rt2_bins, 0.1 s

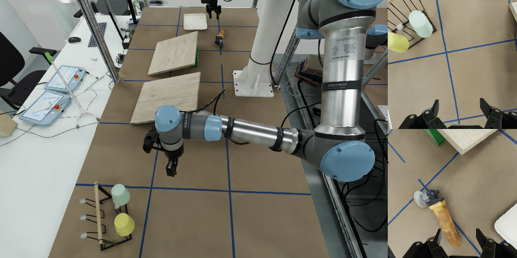R 260 -614 162, -15 16 -98, 71 -67 -21, 78. L 463 775 254, -1 0 -100, -17 -99 0, 87. Camera 374 1121 1000, 3 -57 -82, -100 -3 -1

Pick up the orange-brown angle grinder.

0 125 131 125 129 129 134 29 128 128 128 128 128 128 2
